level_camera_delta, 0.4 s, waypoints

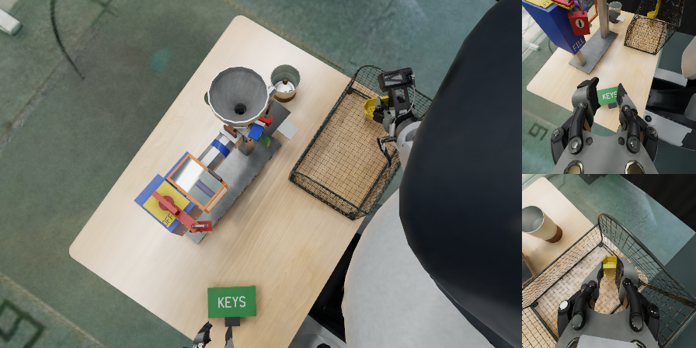R 297 977 382, -16 65 74, 98 0 21, 21. L -81 867 -130, 14 47 87, 99 0 -16, 29. Camera 1107, 0 98 20, 100 0 0

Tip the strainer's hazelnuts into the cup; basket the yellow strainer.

R499513499500500500479 L500500500500500500501
